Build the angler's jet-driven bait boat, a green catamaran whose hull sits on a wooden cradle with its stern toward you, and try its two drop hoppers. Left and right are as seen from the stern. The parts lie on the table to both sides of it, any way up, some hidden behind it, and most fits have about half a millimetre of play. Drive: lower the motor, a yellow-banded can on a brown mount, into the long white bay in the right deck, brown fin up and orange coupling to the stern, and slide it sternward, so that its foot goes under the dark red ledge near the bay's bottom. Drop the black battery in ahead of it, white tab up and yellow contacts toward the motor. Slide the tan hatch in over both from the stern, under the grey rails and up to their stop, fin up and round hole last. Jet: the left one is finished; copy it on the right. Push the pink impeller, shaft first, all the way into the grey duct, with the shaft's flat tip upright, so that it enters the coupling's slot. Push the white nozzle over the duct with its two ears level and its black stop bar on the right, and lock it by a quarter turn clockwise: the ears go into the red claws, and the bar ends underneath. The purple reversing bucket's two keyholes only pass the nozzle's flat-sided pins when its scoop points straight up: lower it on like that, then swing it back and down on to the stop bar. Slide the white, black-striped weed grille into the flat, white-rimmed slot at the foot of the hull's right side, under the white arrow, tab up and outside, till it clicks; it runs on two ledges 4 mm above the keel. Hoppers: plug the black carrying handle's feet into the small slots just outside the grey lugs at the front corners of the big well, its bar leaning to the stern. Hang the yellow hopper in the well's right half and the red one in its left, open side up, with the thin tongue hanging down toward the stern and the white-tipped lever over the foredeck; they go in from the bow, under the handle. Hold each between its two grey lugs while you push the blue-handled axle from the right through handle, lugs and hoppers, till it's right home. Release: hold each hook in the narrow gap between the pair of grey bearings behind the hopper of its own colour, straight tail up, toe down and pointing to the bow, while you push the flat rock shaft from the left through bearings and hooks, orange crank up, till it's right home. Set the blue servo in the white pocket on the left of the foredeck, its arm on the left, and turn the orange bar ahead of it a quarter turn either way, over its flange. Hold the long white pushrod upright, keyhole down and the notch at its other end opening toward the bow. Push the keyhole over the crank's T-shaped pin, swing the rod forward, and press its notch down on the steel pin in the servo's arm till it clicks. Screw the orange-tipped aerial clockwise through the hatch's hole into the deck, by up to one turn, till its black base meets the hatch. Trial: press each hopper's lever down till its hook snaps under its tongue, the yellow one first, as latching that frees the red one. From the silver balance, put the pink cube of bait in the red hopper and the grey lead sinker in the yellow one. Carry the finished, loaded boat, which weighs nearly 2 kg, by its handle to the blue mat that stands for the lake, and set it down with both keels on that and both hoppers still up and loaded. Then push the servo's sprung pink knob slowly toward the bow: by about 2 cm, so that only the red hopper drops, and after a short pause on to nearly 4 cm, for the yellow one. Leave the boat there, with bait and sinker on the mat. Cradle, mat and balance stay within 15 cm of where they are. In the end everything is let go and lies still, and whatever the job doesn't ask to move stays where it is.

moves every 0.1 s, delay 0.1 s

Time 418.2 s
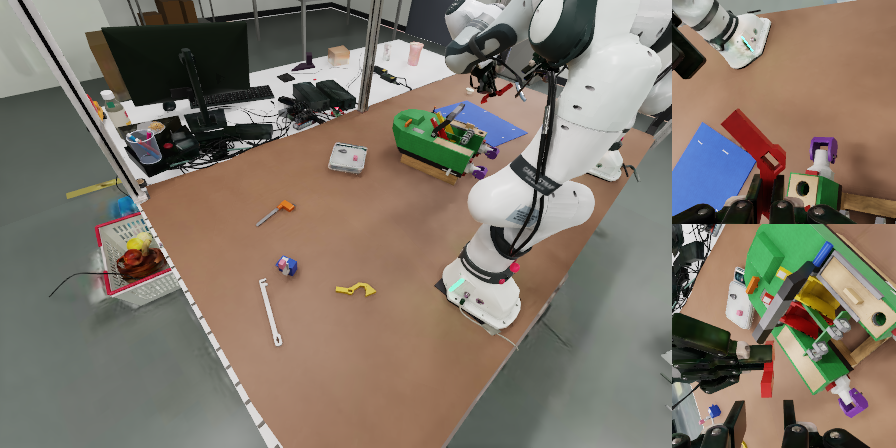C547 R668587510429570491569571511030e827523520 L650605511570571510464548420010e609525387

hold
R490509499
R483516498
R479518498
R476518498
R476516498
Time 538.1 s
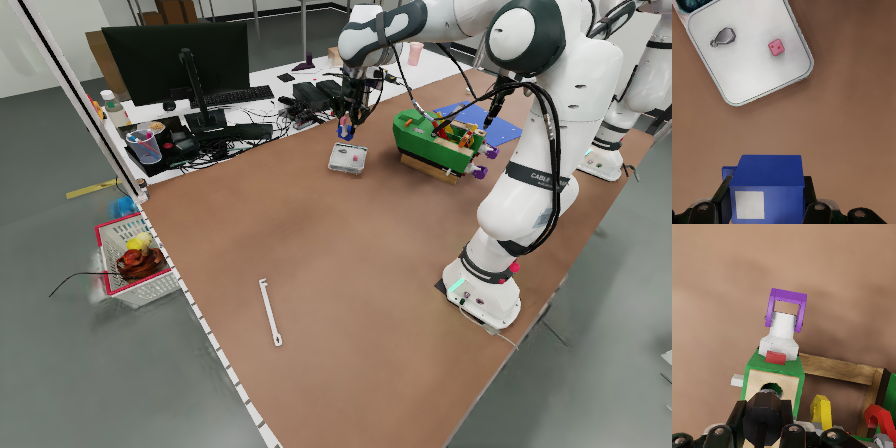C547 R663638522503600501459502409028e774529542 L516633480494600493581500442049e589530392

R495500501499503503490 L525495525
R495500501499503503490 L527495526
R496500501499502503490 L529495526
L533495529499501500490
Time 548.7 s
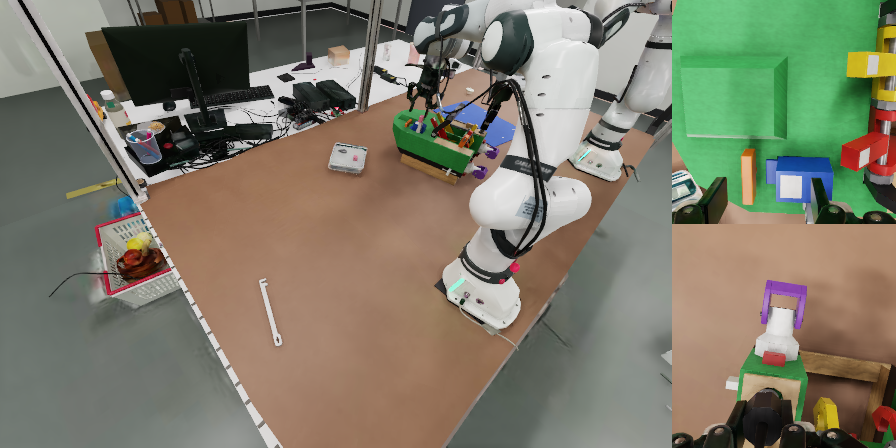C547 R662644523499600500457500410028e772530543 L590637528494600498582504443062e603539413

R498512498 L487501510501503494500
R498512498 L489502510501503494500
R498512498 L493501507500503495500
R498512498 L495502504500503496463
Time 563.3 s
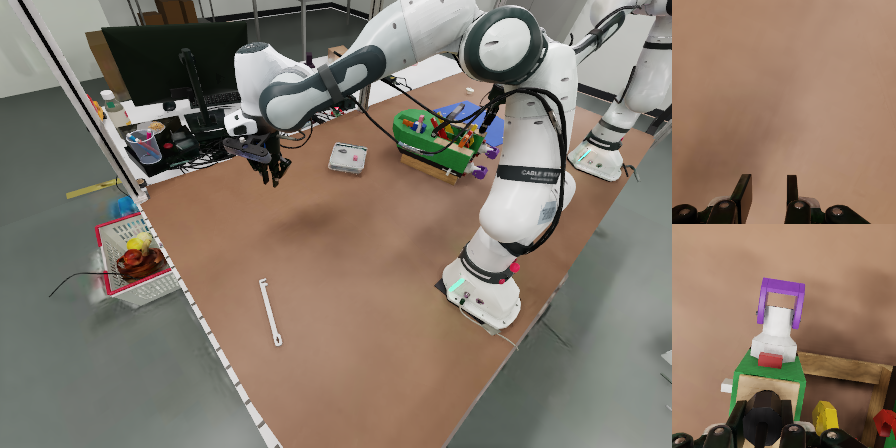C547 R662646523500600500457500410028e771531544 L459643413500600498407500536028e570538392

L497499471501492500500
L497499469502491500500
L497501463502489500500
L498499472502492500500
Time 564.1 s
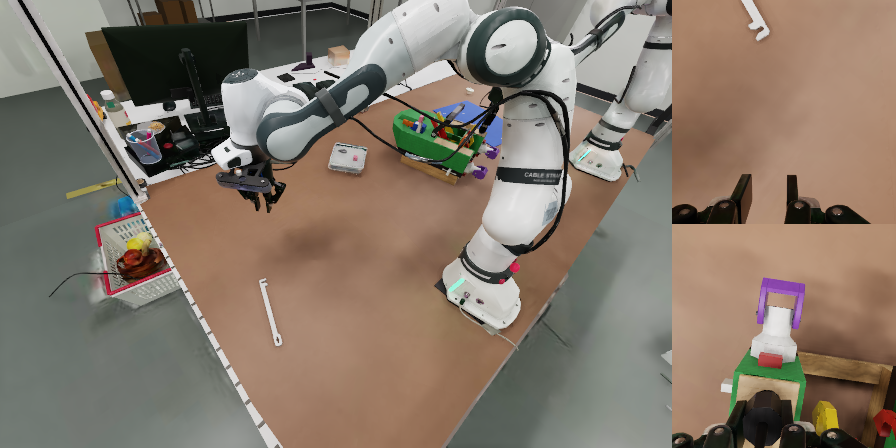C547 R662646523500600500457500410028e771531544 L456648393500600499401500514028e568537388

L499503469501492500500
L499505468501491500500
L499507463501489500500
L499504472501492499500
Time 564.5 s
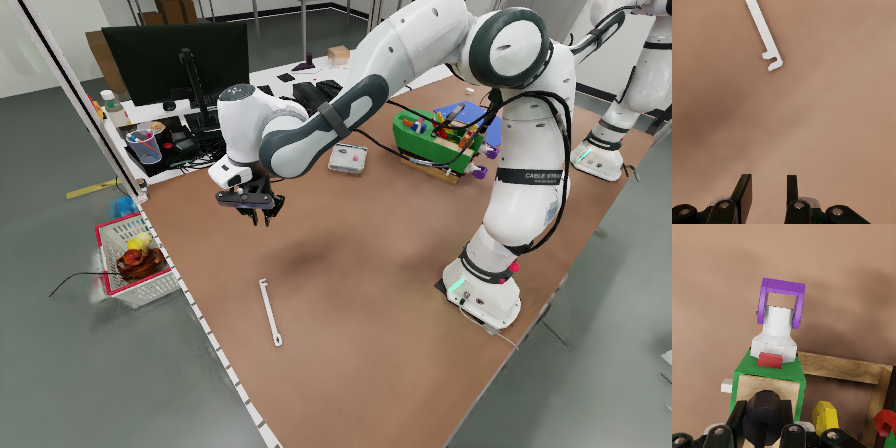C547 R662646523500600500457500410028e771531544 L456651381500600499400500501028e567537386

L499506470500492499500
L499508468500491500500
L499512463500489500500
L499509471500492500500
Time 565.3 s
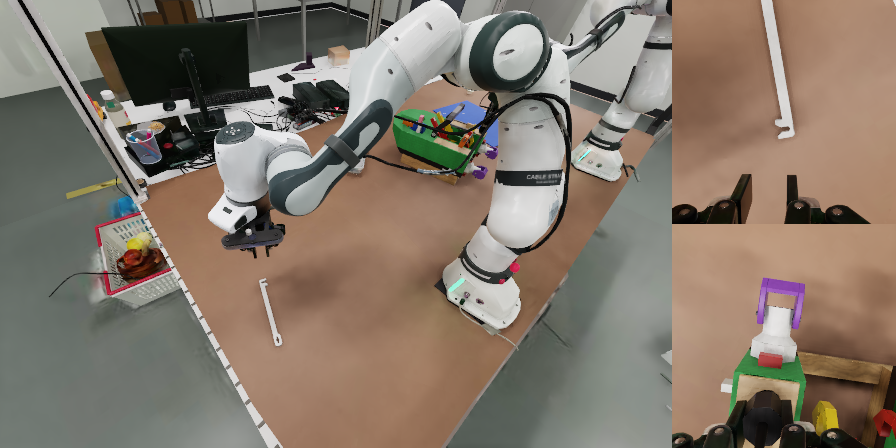C547 R662646523500600500457500410028e771531544 L459659360500600500403500477028e563538383

L500508476500494499500
L499506480500495500500
L498506483500496500500
L499505485500496500500
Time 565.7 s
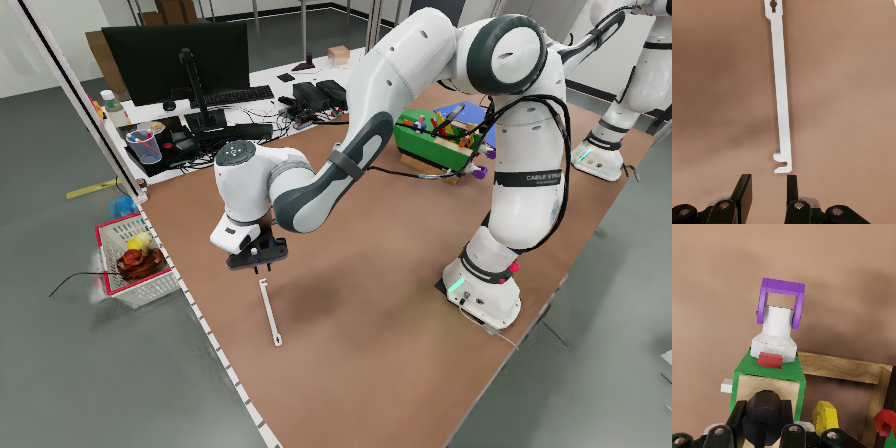C547 R662646523500600500456500410028e771531544 L460663352500600500405500468028e561539381

L498503488
L497502490500498500500
L497501492
L497501493500499500500
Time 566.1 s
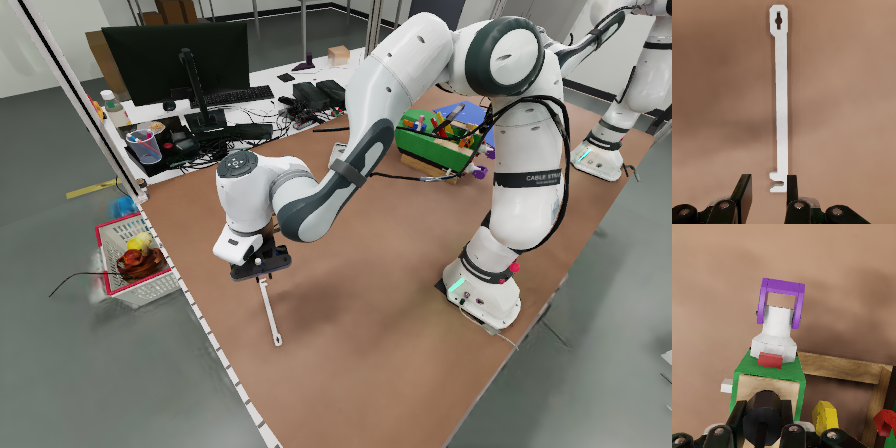C547 R662646523500600500456500410028e771531544 L461665348500600500407500463028e560540381

L497501493
L497501493500499499500
L496499495
L496498497
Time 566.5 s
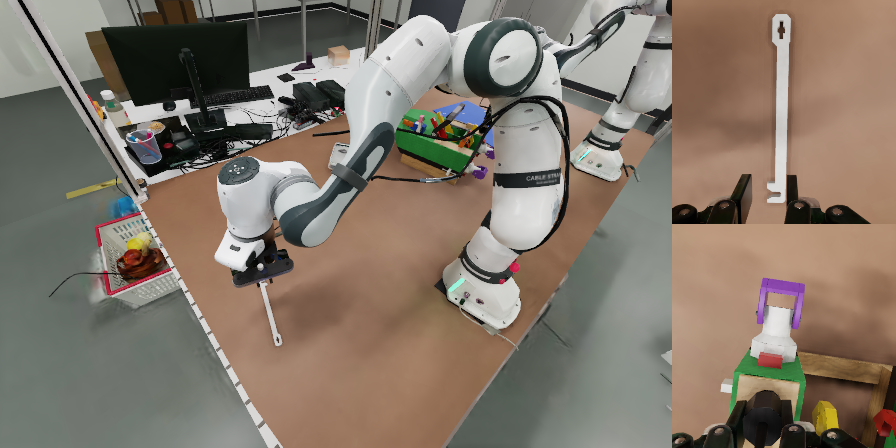C547 R662646523500600500456500410028e771531544 L462666345500600500408500460028e560540381

L495497500
L495496501
L495496501
L494496501
L494496501
L495497501
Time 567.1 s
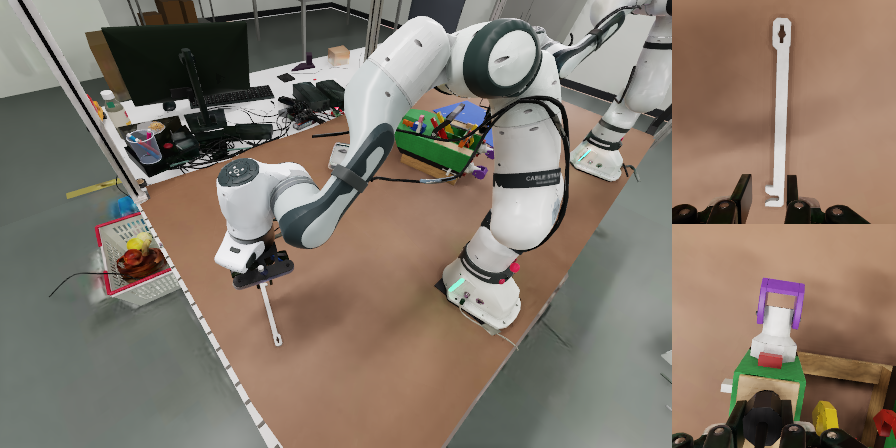C547 R662646523500600500456500410028e771531544 L462666345500600499409499459028e559541381

L498498501
hold
hold
hold
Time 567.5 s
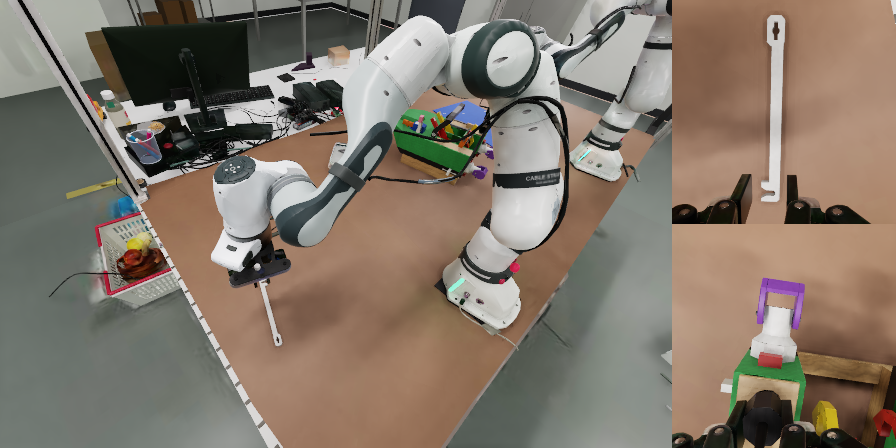C547 R662646523500600500456500410028e771531544 L461666345500600500408500460028e559541381

hold
hold
hold
hold
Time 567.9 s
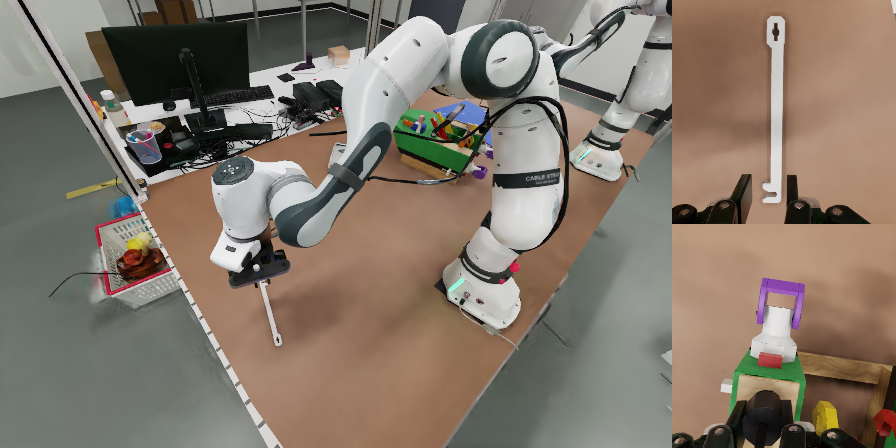C547 R662646523500600500456500410028e771531544 L461666345501600500408500461028e559541381

R501502500 L500513500500501500500
R501503500 L500525500500502500500
R501505500 L499535499
R501506500 L497539498
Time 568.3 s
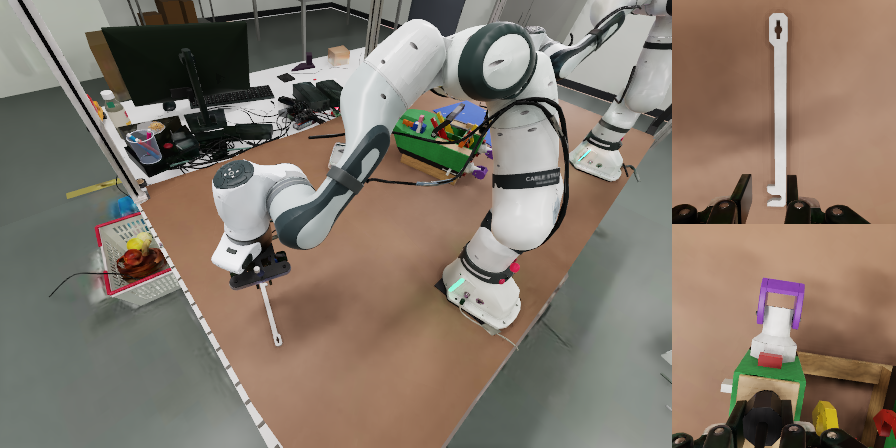C547 R662646523500600500456500410028e771531544 L462669345502600500407502462028e558542380

R501506500 L494533498499501503500
R501506500 L493528498499500503500
R501506500 L492522499500500503500
R501506500 L492517499500499504500
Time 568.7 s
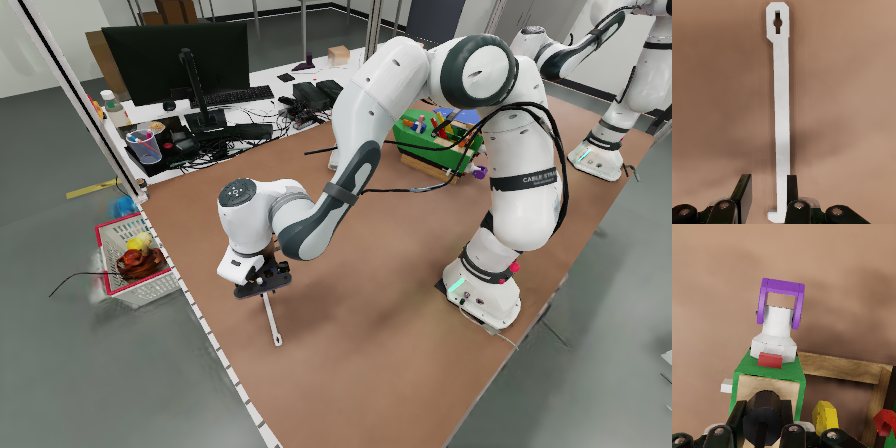C547 R662646523500600500456500410028e771531544 L463679345504600500407503464028e553547381

R501506500 L492515498500499504500
R501506500 L493513498500499504500
R501506500 L493512499500499503500
R501506500 L493511499500499503500
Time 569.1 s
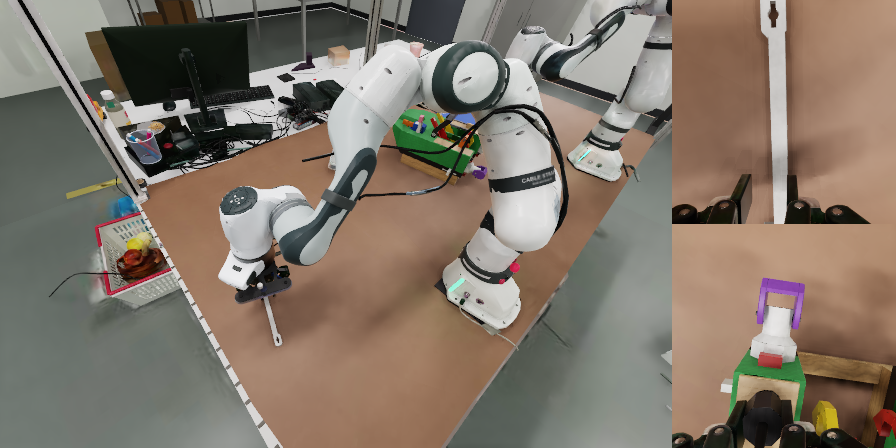C547 R662646523500600500456500410028e771531544 L462683345503600500407503464028e551549382

R501506500 L493511499500499503500
R501506500 L493511499499499504500
R501506500 L493509498499499504500
R501506500 L494506498499499504500
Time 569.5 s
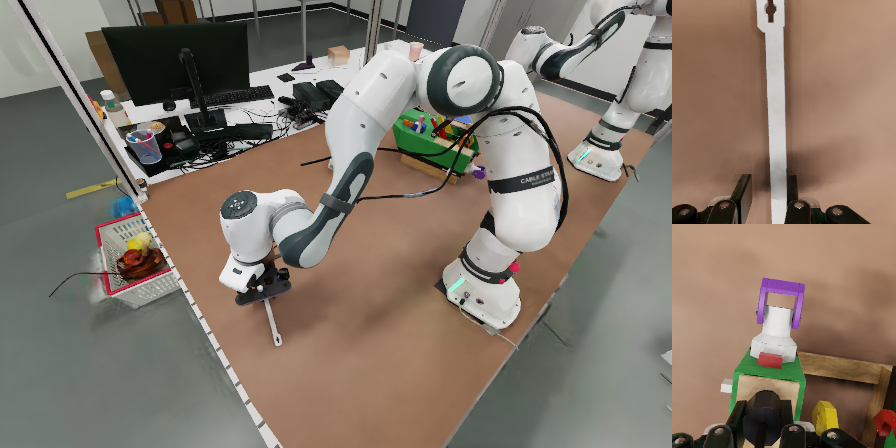C547 R662646523500600500456500410028e771531544 L462686345503600500407503465028e550550382

R501506500 L494504499500499503500
R501506500 L494502499500499503500
R501506500 L494501499500498503500
R501506500 L495501499500498503500
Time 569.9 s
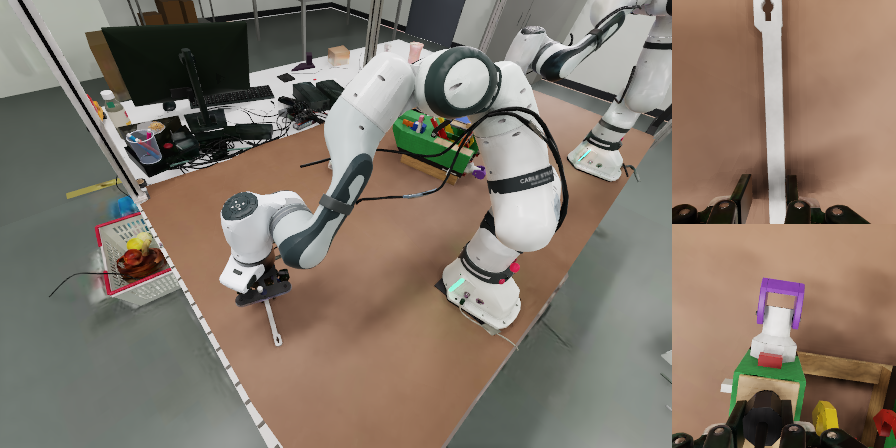C547 R662646523500600500456500410028e771531544 L462687345503600500407503465028e549551382

R501506500 L496502499500499503500
R501506500 L498502499
R501506500
R501506500
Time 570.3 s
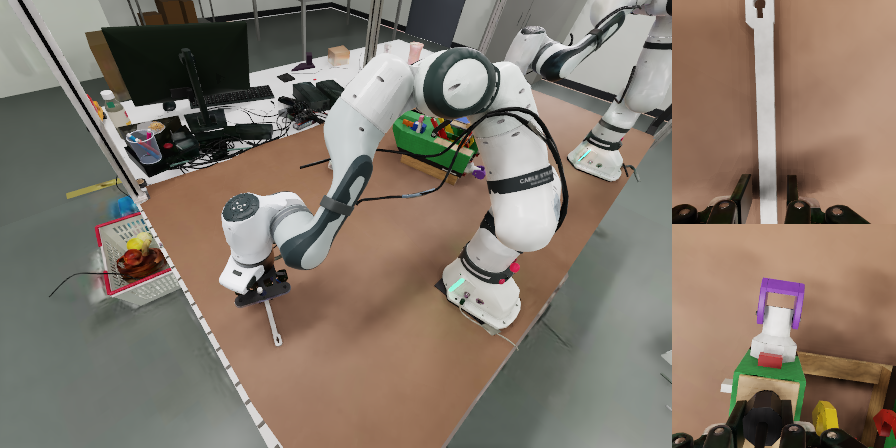C547 R662646523500600500456500410028e771531544 L460687345501600500407501464028e549551382

R501506500
R501506500 L502500500
R501506500 L502500500
R501506500 L503500500
R501506500 L503500500
R501506500 L503500500
R501506500 L503500500
R501506500500520500490 L503500500500500500472
R501506500500540500490 L502500501500500500472
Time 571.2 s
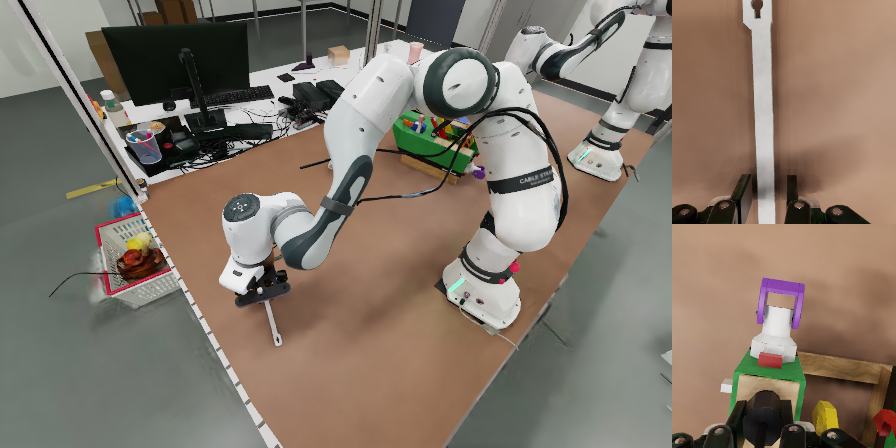C547 R662646523500600500454500411028e771531544 L460687345500600500407500464027e549551382

R501506500500555500490 L502500501500500500474
R501506499500562499490 L501500501500500500484
R501506499500565499490 L501498501500500500489
R501506499500566499490 L500498501500500499489
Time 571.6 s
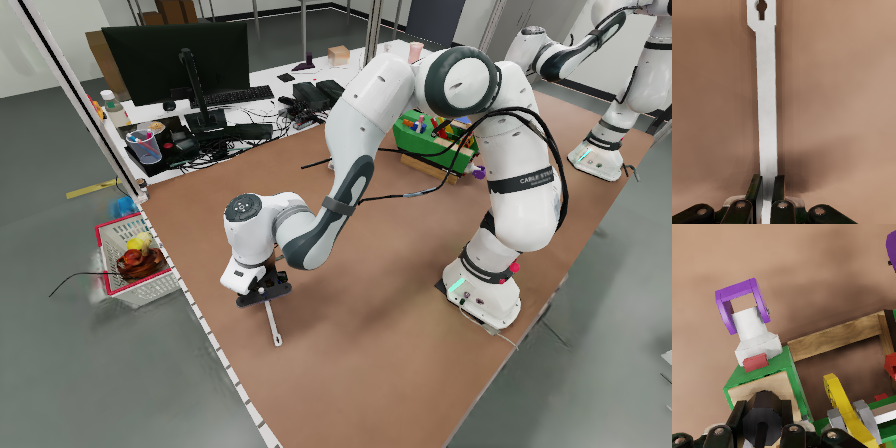C547 R662647523499600500415499447028e771530542 L461687345500600500407500464011e550551382

R500505499500567499490 L500498501500500499489
R500505499500567498490 L500498501
R500505498500567498490 L500498501
R499504498500567498490 L500498501
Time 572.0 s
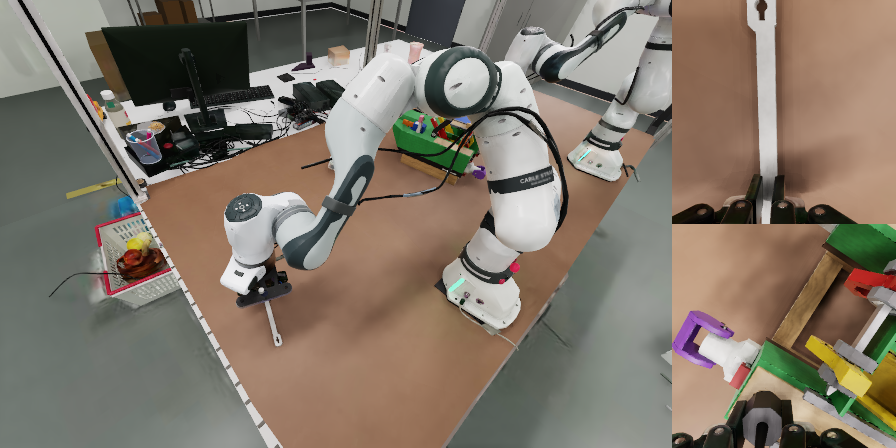C547 R662647523498600500401498514028e770530540 L461687345500600500407500464011e550551382

R499504498500567498490 L500498501
R499504498500567498490 L500498501
R498504498500567498490 L500498502
R498503499500567498490 L500498501
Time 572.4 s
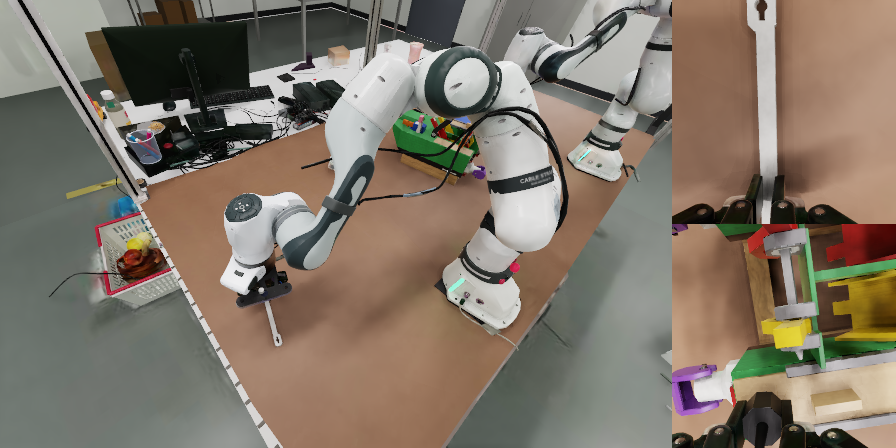C547 R662647523498600500433499574028e770530538 L461687345500600500407500464011e550551382

R498503499500547498490 L501498501
R498503499500526498490 L501498501
R498503499501512498490 L500498500
R498503499501505498490 L500498499
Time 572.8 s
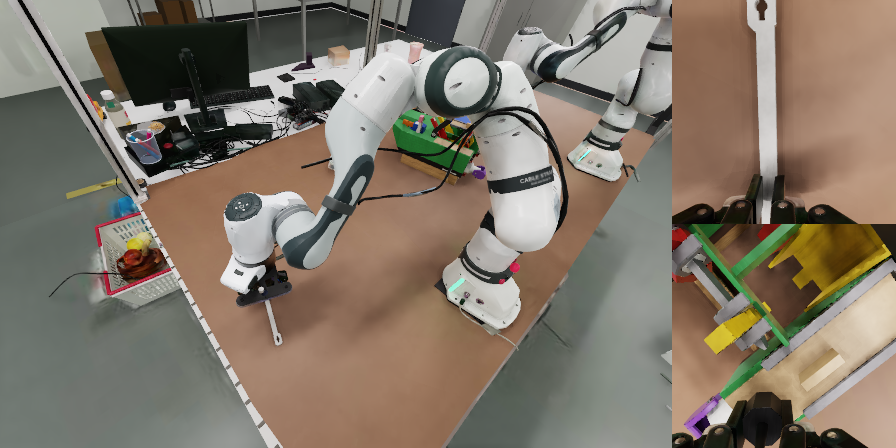C547 R662647522498600499474500596028e770530538 L461687345500600500407500464011e550551382

R498503499501502498490 L499498498
R498503500 L499498498
R498503499 L498498498
R498503499 L498498499
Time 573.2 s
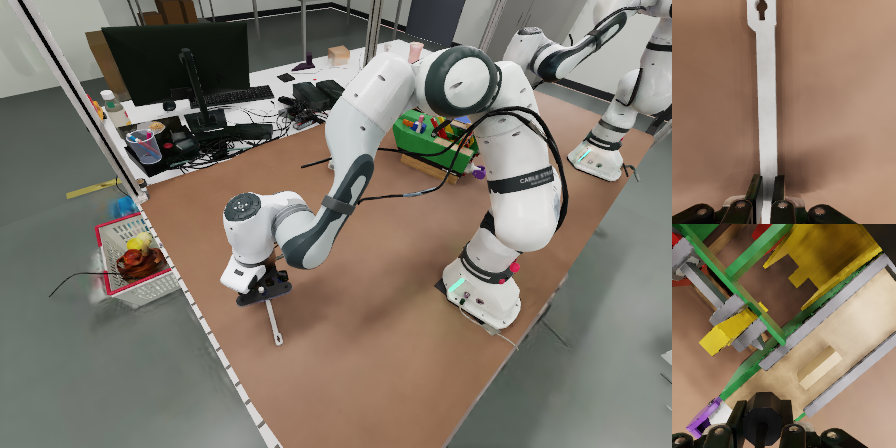C547 R662647522498600499477500597028e770530537 L461687345501600500407501464011e550551382

R498503499 L498498500
R498503499
R498503499
R498503499
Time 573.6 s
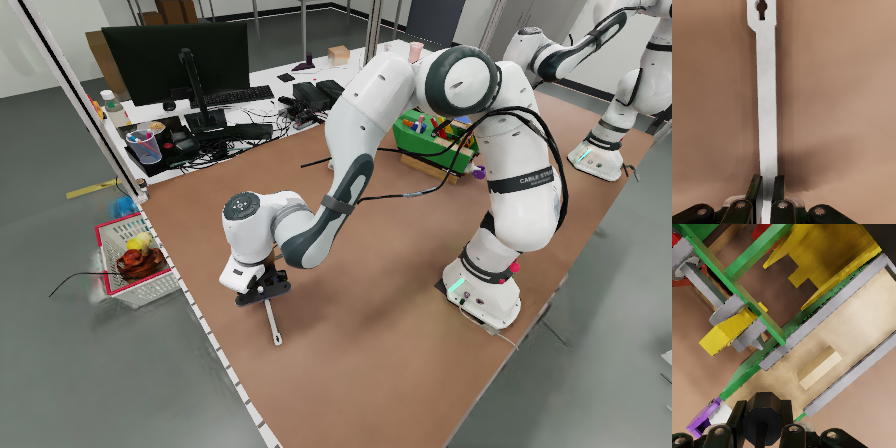C547 R662647522498600499477500597028e770530537 L461686345501600500407501464011e550551382

R498503499
R498503499
R499503500
R499503500
R499503500500515498490
R499503500500530498490
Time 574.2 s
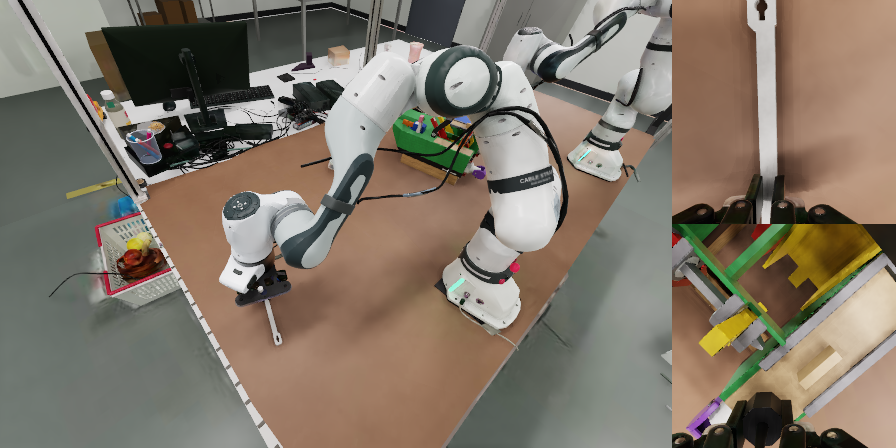C547 R662647522498600499478500598028e770530537 L461686345501600500407501464011e550551382

R499503500500541498490
R499503500500546498490
R500503501501548498490
R500503501501549498490
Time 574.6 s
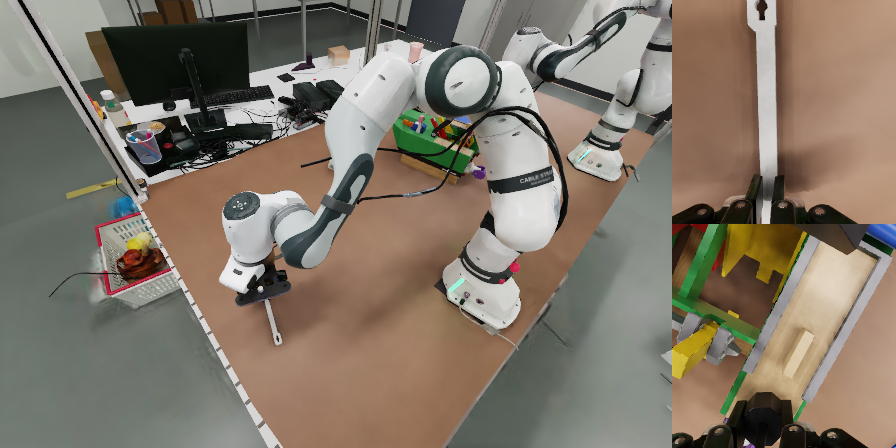C547 R662648522499600499518501598028e770530537 L461686345501600500407501464011e550551382

R500502501501534498490
R500502501500520498490
R500502501500509499490
R500502501501504499490
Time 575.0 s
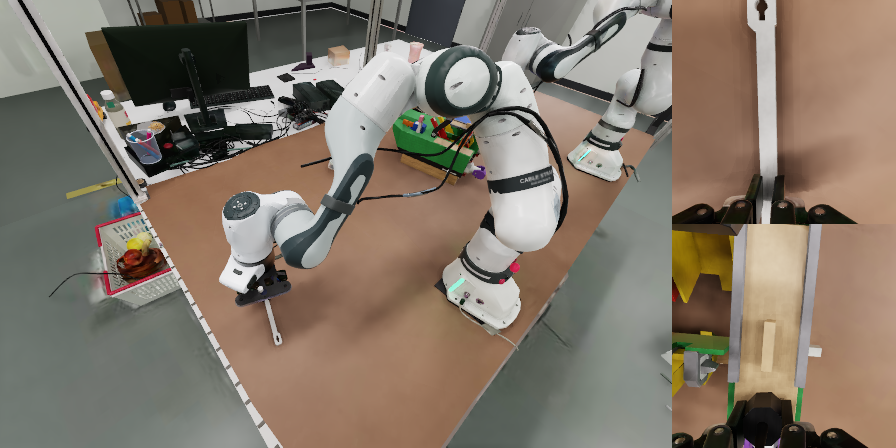C547 R662648522499600499550501586028e770530536 L461686345501600500407501464011e550551382

R500502501
R500502501
R500502501
R500502501
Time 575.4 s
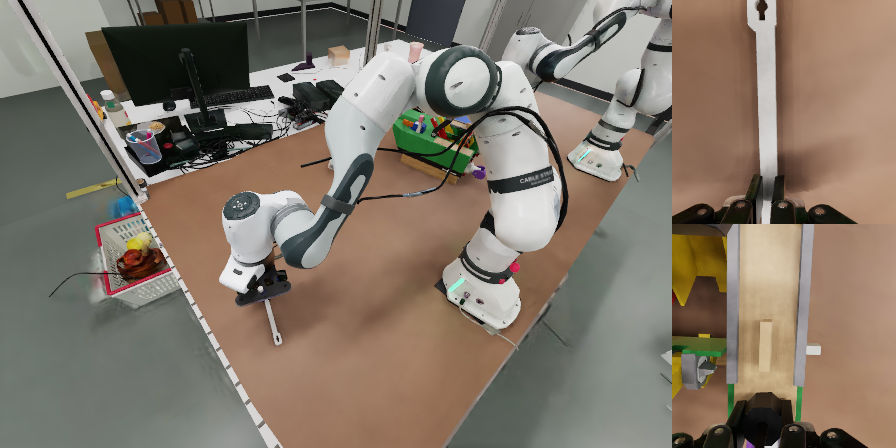C547 R662648522499600499553501585028e770530536 L461686345501600500407501464011e550551382

R500502501
R500502501
R500502501
R500502501
R500502501
R500502501
R500503501
R500503501501510499490
R500503501501522499490
R500503501500530499490
R500503501500534499490
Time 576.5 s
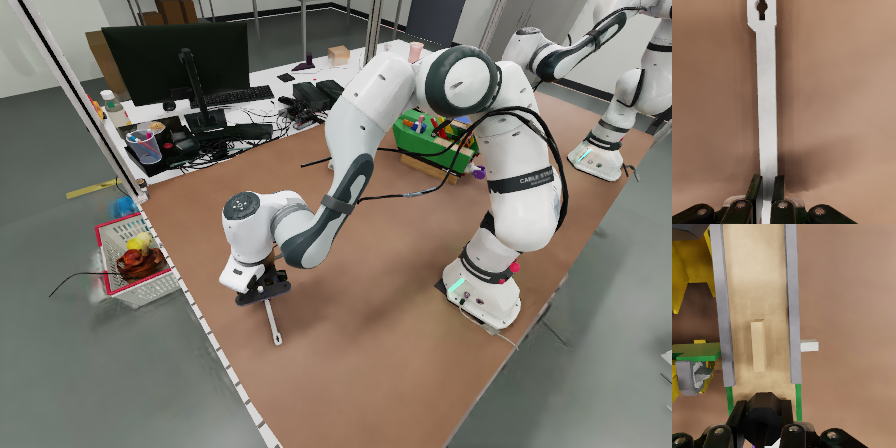C547 R662648522499600500563501577028e770530536 L461686345501600500407501464011e550551382

R500503502500536499490
R500502502500537499490
R501502502500537499490
R501502502501537499490
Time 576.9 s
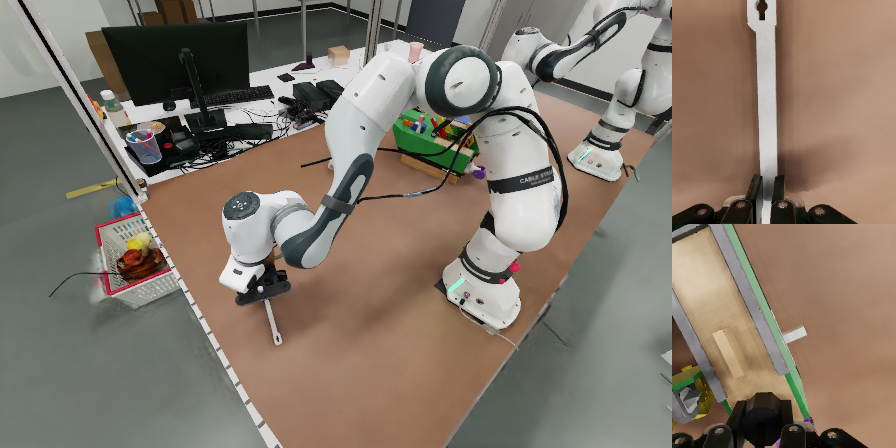C547 R662648522500600499587500549028e770530535 L461686345501600500407501464011e550551382

R501502502501526500490
R501502502501515500490
R501502502500506500490
R501502502
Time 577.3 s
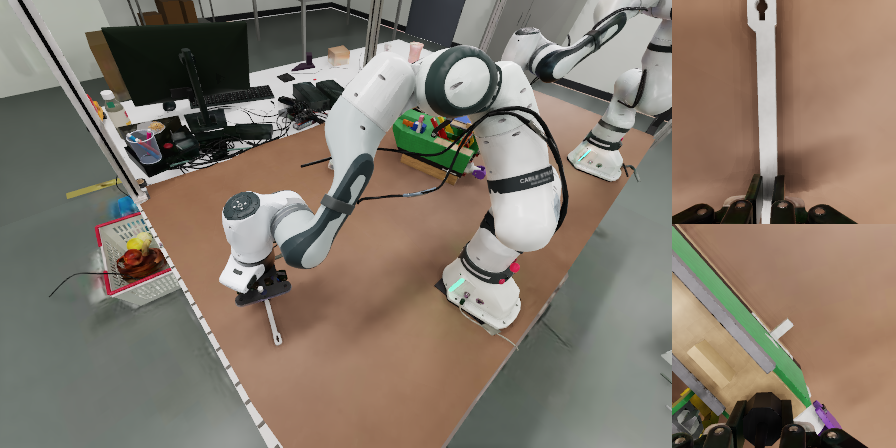C547 R662648522500600500597500525028e770531535 L461686345501600500407501464011e550551382

R501502502
R501502502
R501502502
R501502502
R501502502
R501502502
R501502502
R501502502
R501502502
R501502502
R501502501
R501502501501512500490
R501502501501523500490
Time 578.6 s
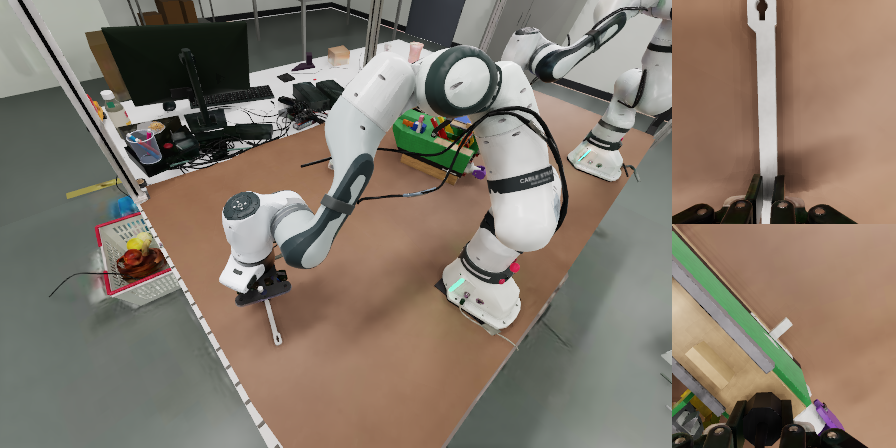C547 R662648522501600499597500522028e770530534 L461686345501600500407501464011e550551382

R501502501501531500490
R501502501500534500490
R501502502500536501490
R501502502500537501490
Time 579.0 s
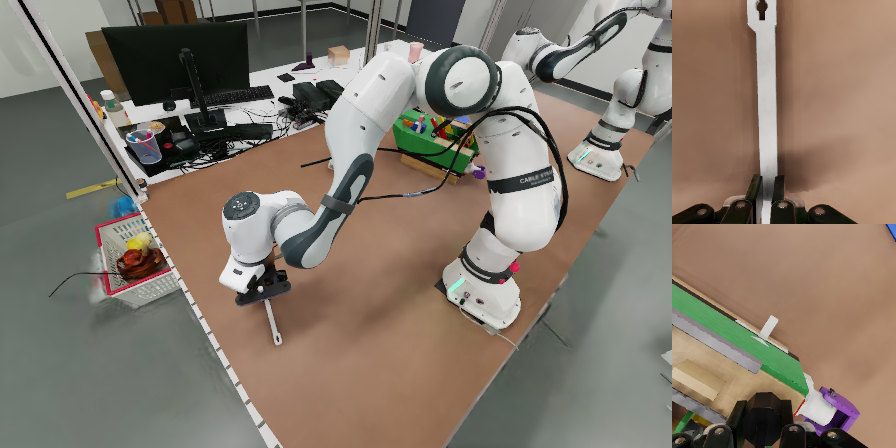C547 R662648522501600500600499492028e770530534 L461686345501600500407501464011e550551382

R501502502500538500490
R501502501500539500490
R501502501500529500490
R502502501500518500490
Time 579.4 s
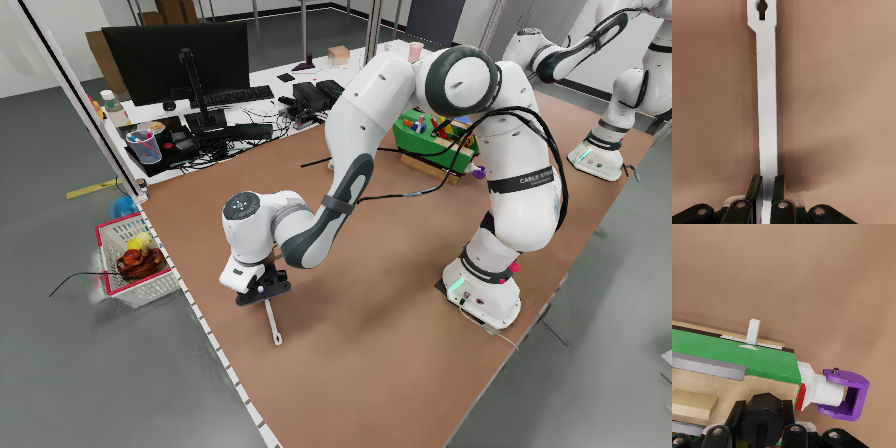C547 R662648522500600500591500459029e770530533 L461686345501600500407501464011e550551382

R502501501500510500490
R502501500500506500490
R501501500500505500490
R501501500500504500490
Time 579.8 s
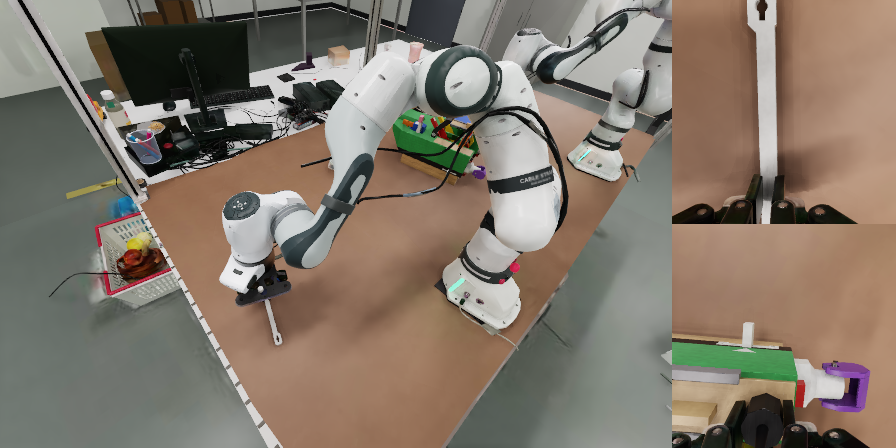C547 R662648523500600500587500451030e770530533 L461686345501600500407501464011e550551382

R501501500500503500490
R501501500500503500490
hold
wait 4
R501501500500503500515 L500486500
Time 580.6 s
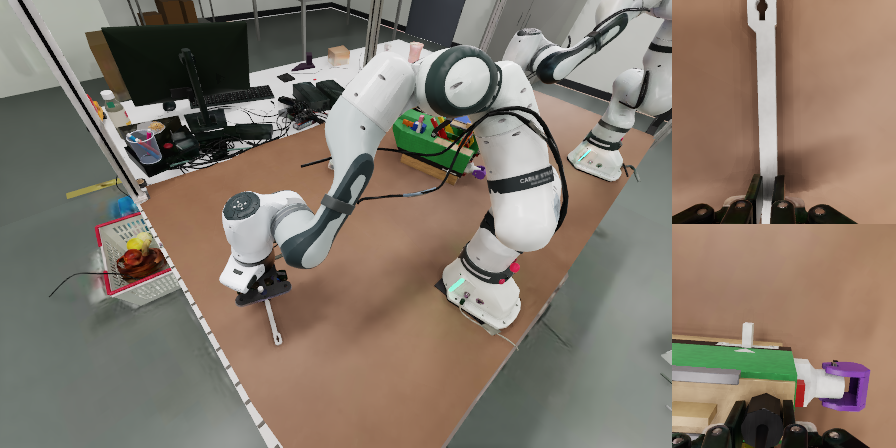C547 R662648523501600500587500450030e770530533 L461686345501600500407501464011e550551382

R501501500500503500515 L500471500
R501492500500503500515 L501465513501504500490
R501483500500502501510 L502465527503508499490
R498471497 L503470539504511498490
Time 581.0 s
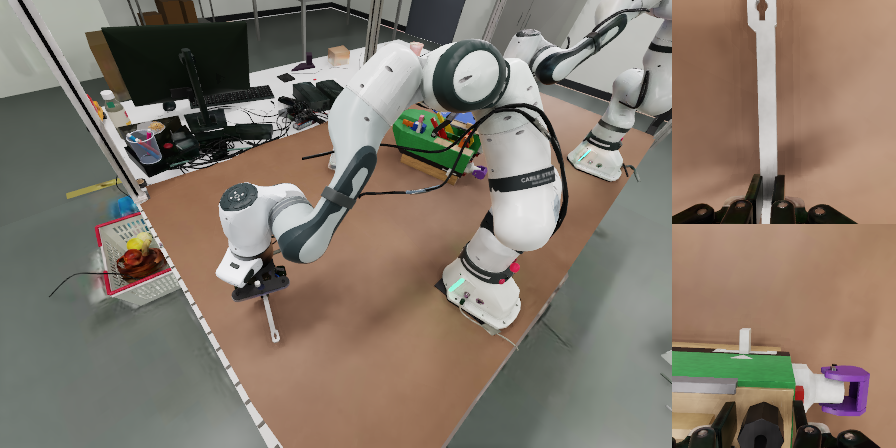C547 R662649524501600500585499447044e770530533 L460680346501600500406501466011e552548382

R498471496 L503481531503509498490
R499464496 L503483531502510498490
R499461497 L504484532502512498490
R501458496 L504481537503514497490
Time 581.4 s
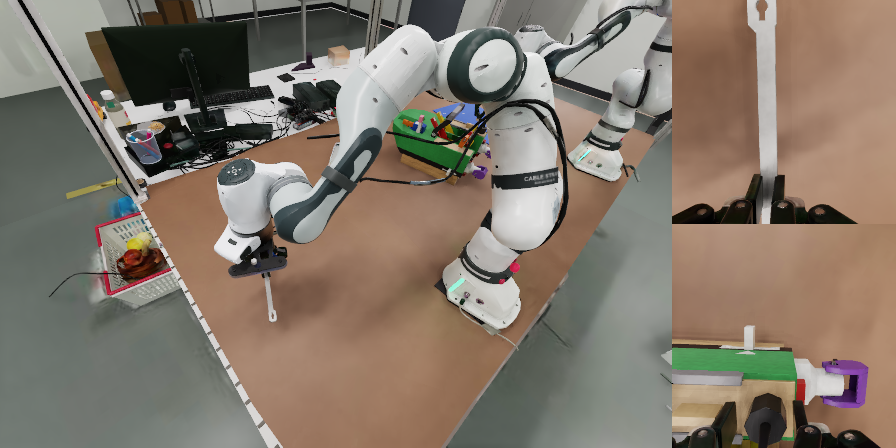C547 R662645524499600500585501447044e772529533 L461673357503600502403504476011e557543383

R501464496 L501484529503512498490
R501463495 L501482531503513498490
R502462495 L500481533503514498490
R502459495 L501478539504516498490
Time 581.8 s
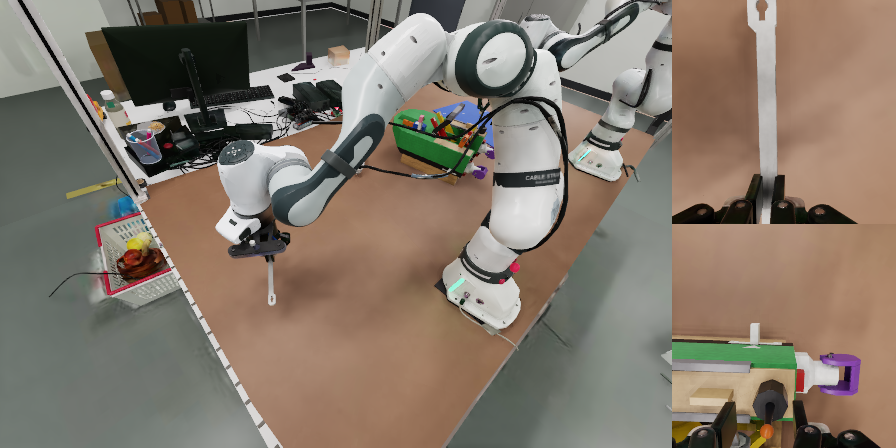C547 R662638524499600500585501447044e775528533 L463668366507600504401507487011e560541384

R502464495 L499483532503513499490
R502472495 L500482533504514499490
R502481495 L502482534504515498490
R502486495 L503479539504517498490
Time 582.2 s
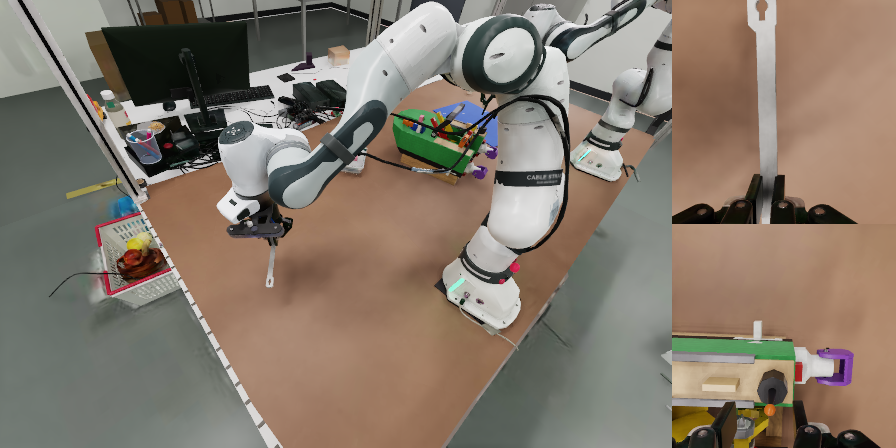C547 R662632524499600501584501446044e777527533 L465662376509599506400509500011e564539384

R502487495 L500483531503513499490
R501488496499485499500 L501482533503514499490
R500490496499472499500 L503482535503515498490
R500494498499461499500 L505479540504517497490
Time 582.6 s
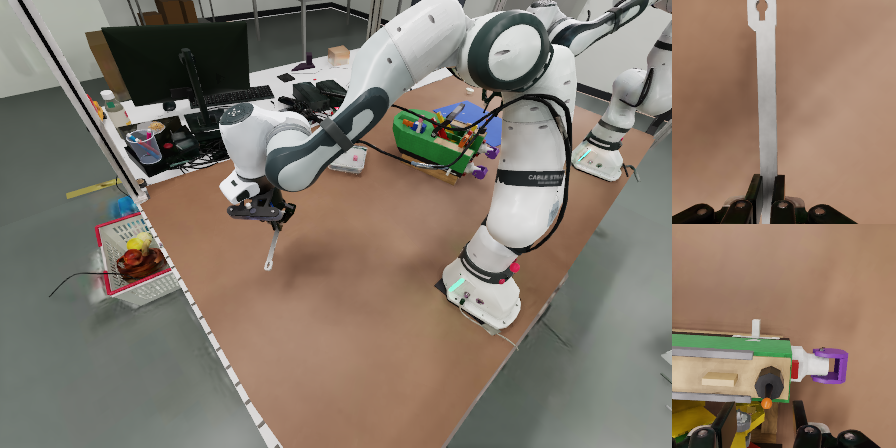C547 R662629523500600500588500452044e778527533 L467657386512599507401511513011e566537384

R500498500500469500500 L502484532503514498490
R499500502500468500500 L503483532503514499490
R499501502500464500500 L506483534503516498490
R499501502500458500500 L509480539504518498490
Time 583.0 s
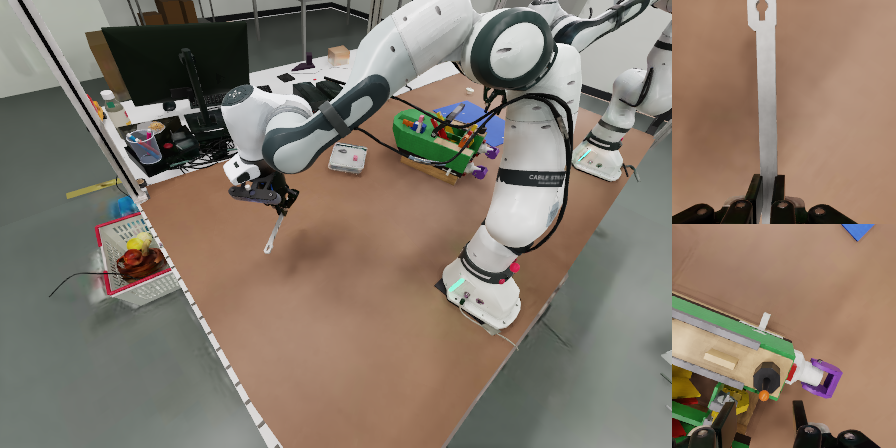C547 R662628522500600500599500483044e778526533 L470652396516598508404513526011e568536384

R499501502500468500500 L505484531503514499490
R498501503500466500486 L506483532503514499490
R498501503500462500486 L508482533503516498490
R498502503500457499488 L510480538504518497490
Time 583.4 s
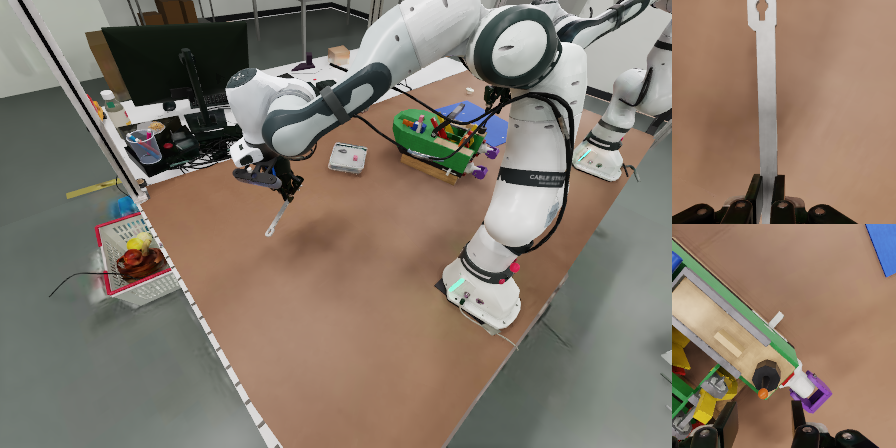C547 R663628522500600500598500519036e778526533 L474647406519598509409515539011e570535385

R497502503500454499500 L512478541504519497490
R496502503500452500500 L513478542504520498490
R495503503501453500500 L514479541504520498490
R495503503501452500500 L516479540504520498490
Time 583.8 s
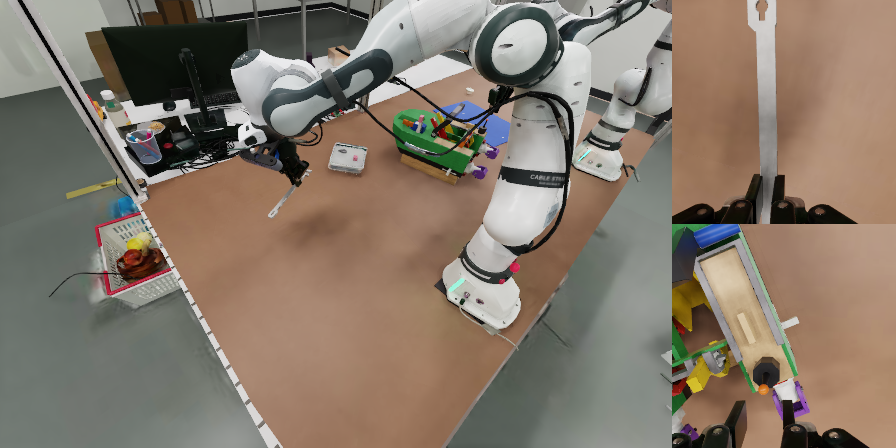C547 R663627522500600499580501560029e778527533 L479641417524597508417516554011e572534386

R495504504501451500500 L517479540504521497490
R495504505502453500500 L516480538503520498490
R495504506502452500500 L517481538504520498490
R495503507502450500500 L518481538504520497490
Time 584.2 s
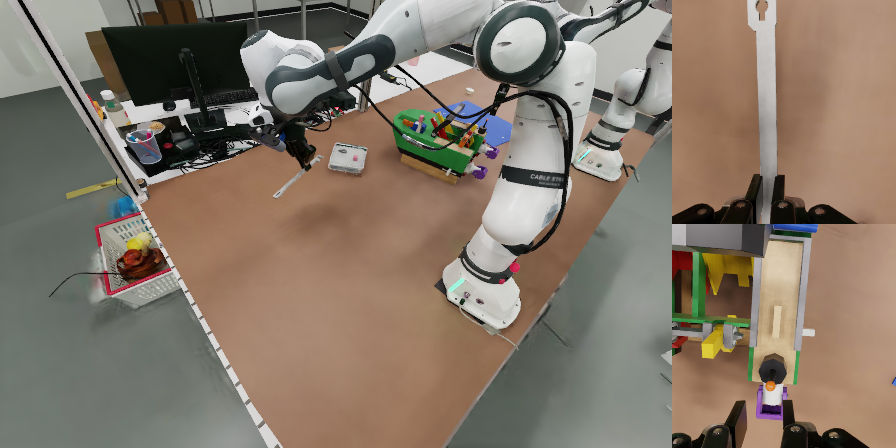C547 R663627521500600498544502590029e777527534 L486634428528596507429516569011e574533387

R495503507502453500500 L518482535504520497490
R494503507502452500500 L519482535504520497490
R494503507502450501500 L521482535504521497490
R494503506502453501500 L520483533504520498490
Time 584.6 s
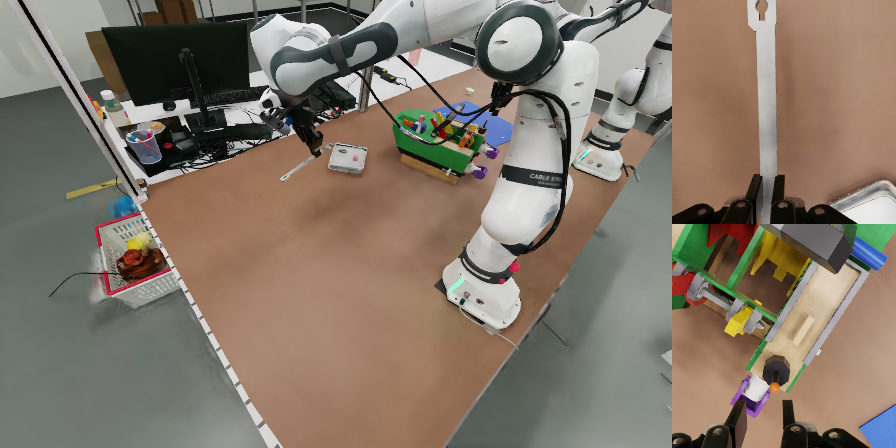C547 R663627521500600498498502600029e777527534 L493629438533594504443516581011e576533389

R494503506502451501500 L522483534504520498490
R494503507502449501500 L524483534504521497490
R494503507502453501500 L522484531504520497490
R494503507502452501500 L523484531504521497490
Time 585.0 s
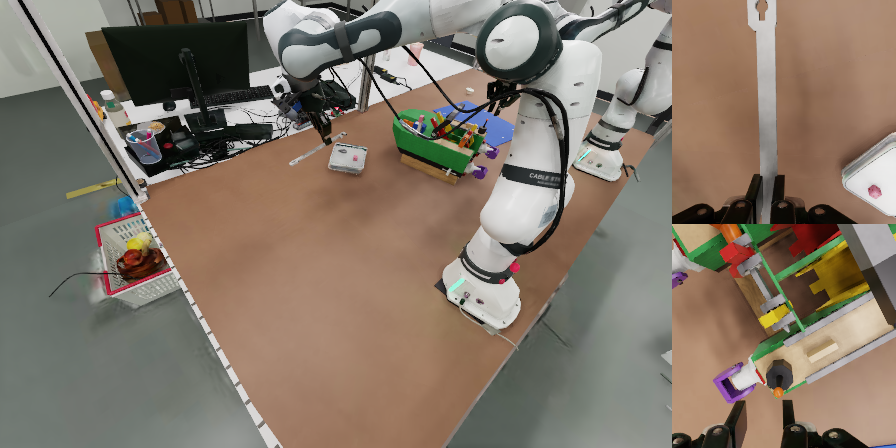C547 R663627521500600498452502588029e777527534 L501623447536593501460515590011e577533390

R494503507502449501500 L525484531504521497490
R495503506502454501500 L522486528503519497490
R495504506502452501500 L525485529504520497490
R495504506502449501500 L527485529504522497490
